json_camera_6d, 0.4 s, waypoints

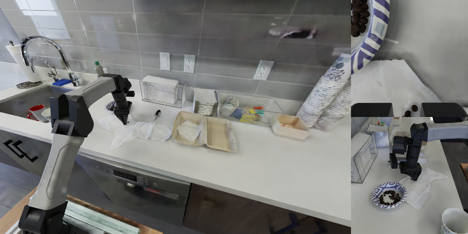R -288 34 718, -3 68 73, 100 3 1, 5. Camera 482, 3 -80 -61
{"arm": {"position": [-0.288, 0.034, 0.718], "rotation": [0.011, -0.734, 0.679, 1.000, 0.028, 0.014], "gripper": 0.005}}

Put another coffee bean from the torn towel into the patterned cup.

{"arm": {"position": [-0.287, 0.020, 0.707], "rotation": [0.010, -0.759, 0.651, 1.000, 0.020, 0.009], "gripper": 0.000}}
